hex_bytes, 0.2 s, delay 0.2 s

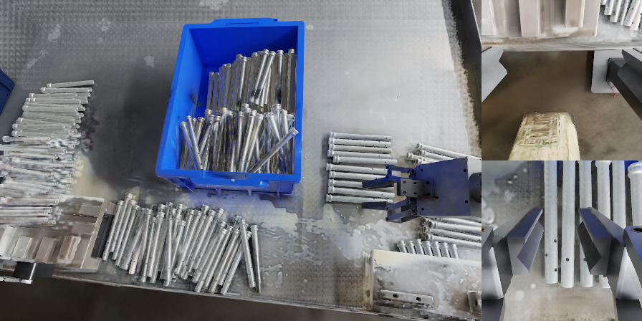R 180 622 166, -47 86 20, 12 -16 98, 29. L -421 503 32, 2 100 2, 99 -1 -14, 82. Camera 650, -11 92 37, 99 12 0

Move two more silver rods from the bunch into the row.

80F7FE7AA800800800A9C800800800800800800027
